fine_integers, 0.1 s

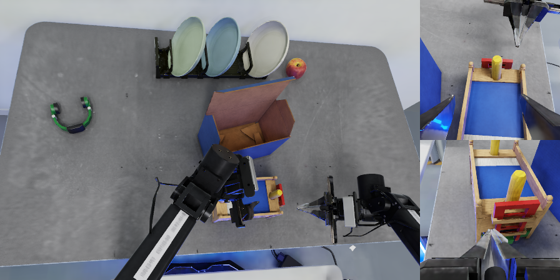R 235 -182 116, 11 87 -48, 99 -10 5, 0. L 278 -21 189, 10 -79 -61, -99 -11 -2, 67. Camera 145 206 860, 35 -18 -92, -5 -98 17
23545,-18193,11590,-16529,-15429,-10299,0,27800,-2126,18861,17785,-16038,9023,6650

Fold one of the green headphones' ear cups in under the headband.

22026,-14032,15796,-17265,-14389,-10184,0,29417,4964,18669,18814,-16778,8135,5962
